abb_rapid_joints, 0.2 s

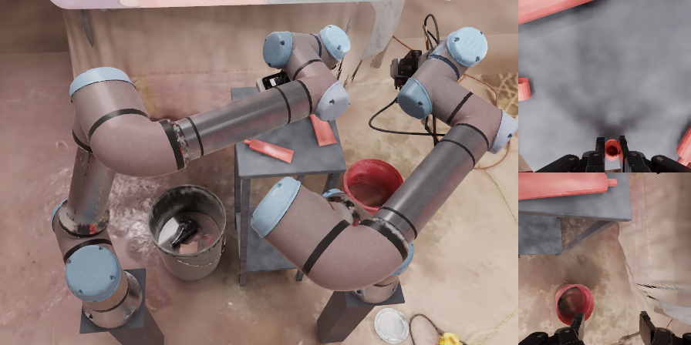R joints 41 -125 118 -100 -68 50, 379 -435 1008, 46 4 -89, 89 -10 45, 61. L joints 22 -67 69 -66 -76 -150, 385 -77 927, 8 48 -87, -98 19 1, 17. Camera -396 54 1892, 52 -9 -85, -10 -99 4
T_ROB_R: MoveAbsJ [41.0,-125.1,118.4,-100.0,-67.9,49.6], vmax, fine, tool0;
T_ROB_R: g_MoveTo 60.5;
T_ROB_L: MoveAbsJ [21.7,-66.9,68.6,-66.5,-75.5,-150.2], vmax, fine, tool0;
T_ROB_L: g_MoveTo 16.5;

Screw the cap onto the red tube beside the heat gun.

T_ROB_L: MoveAbsJ [19.4,-60.7,61.9,-55.1,-70.9,-155.2], vmax, fine, tool0;
T_ROB_L: g_MoveTo 0.0;
